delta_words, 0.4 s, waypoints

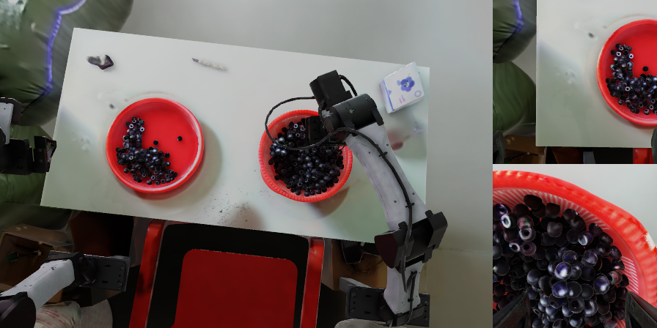R 190 930 231, 0 100 8, 100 0 3, 65. L -431 752 173, 3 88 47, 100 1 -8, 98. Camera 1060, 0 98 17, 100 0 0

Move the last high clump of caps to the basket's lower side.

R right 4 down 44 near 7 tipnear 1 open 6 L right 0
